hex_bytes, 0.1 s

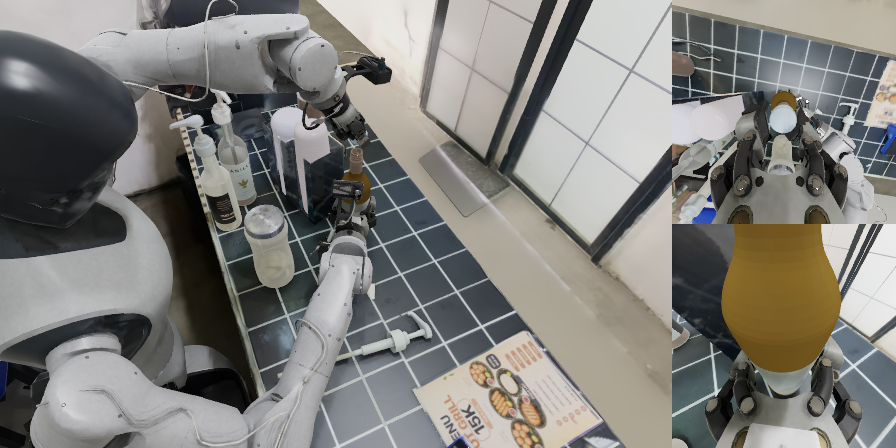R 42 731 676, 11 17 98, 99 0 -12, 79. L 44 524 666, 41 87 28, 57 0 -82, 34. Camera 852, -1 77 64, 100 1 0

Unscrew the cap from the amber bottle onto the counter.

800800800800800800AE18037F17FB800800800FFF
